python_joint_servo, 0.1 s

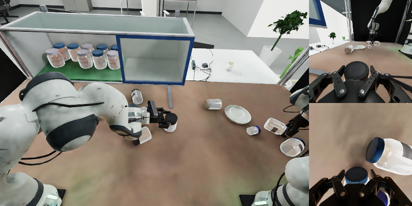R joints -18 24 -19 -129 29 146 69, 416 -837 30, 4 14 -99, -76 65 6, 88. L joints -75 45 30 -112 -148 119 147, 450 -91 103, 21 -95 -25, -97 -22 1, 87. Camera -144 34 822, 71 -1 -71, 2 -100 3
right.servo_j([-0.314, 0.422, -0.339, -2.256, 0.509, 2.553, 1.202])
right.gripper.move(0.088)
left.servo_j([-1.310, 0.786, 0.517, -1.948, -2.586, 2.078, 2.566])
left.gripper.move(0.087)

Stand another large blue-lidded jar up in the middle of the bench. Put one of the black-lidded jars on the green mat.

right.servo_j([-0.313, 0.428, -0.340, -2.248, 0.510, 2.552, 1.202])
left.servo_j([-1.315, 0.824, 0.522, -1.911, -2.592, 2.089, 2.553])
left.gripper.move(0.088)
